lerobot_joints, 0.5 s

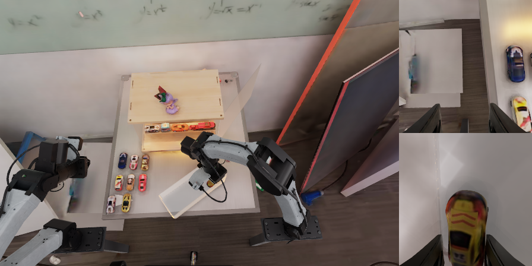R joints 53 123 86 -69 0 -77, 200 -129 21, -17 -22 -96, 76 60 -27, 36. L joints -13 53 42 -46 -6 -8, 240 352 152, 55 -2 -83, -6 -100 -2, 40. Camera -93 -42 956, 47 -3 -88, -5 -100 1
{"right_j1.pos": 52.6, "right_j2.pos": 123.0, "right_j3.pos": 86.1, "right_j4.pos": -69.0, "right_j5.pos": -0.3, "right_j6.pos": -76.6, "right_grip.pos": 36, "left_j1.pos": -13.4, "left_j2.pos": 52.8, "left_j3.pos": 41.8, "left_j4.pos": -46.2, "left_j5.pos": -6.4, "left_j6.pos": -7.7, "left_grip.pos": 41}

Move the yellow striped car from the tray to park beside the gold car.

{"right_j1.pos": 52.2, "right_j2.pos": 123.7, "right_j3.pos": 86.2, "right_j4.pos": -66.9, "right_j5.pos": -1.6, "right_j6.pos": -76.8, "right_grip.pos": 37, "left_j1.pos": -13.7, "left_j2.pos": 52.1, "left_j3.pos": 43.1, "left_j4.pos": -46.2, "left_j5.pos": -4.9, "left_j6.pos": -7.1, "left_grip.pos": 42}
